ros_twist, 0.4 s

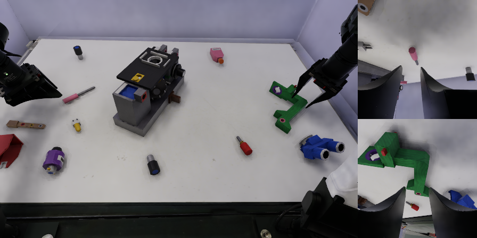R 343 -417 68, 14 11 -98, -75 -63 -17, 43. L 379 321 60, 14 -22 -97, 79 62 -2, 34. Camera -85 -25 483, 64 -4 -76, -3 -100 3

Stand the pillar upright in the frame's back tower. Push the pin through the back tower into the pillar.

right_twist: {linear: {x: -0.001, y: -0.001, z: 0.002}, angular: {x: 0.00, y: 0.01, z: 0.00}}
right_gripper: {position: 0.044}
left_twist: {linear: {x: 0.000, y: 0.000, z: 0.000}, angular: {x: 0.00, y: 0.00, z: 0.00}}
left_gripper: {position: 0.035}
